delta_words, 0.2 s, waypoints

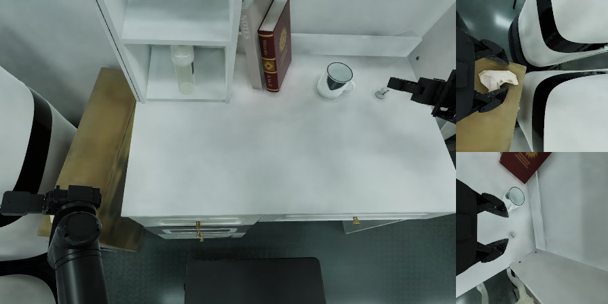R 523 553 463, 12 68 73, 99 -1 -16, 61. L -429 789 119, -56 83 -5, -8 0 100, 63. Camera 719, 6 91 40, 100 -6 0

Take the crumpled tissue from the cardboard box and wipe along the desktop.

R right 0 tipaway 0 open 1 L down 1 tipaway 0 close 1
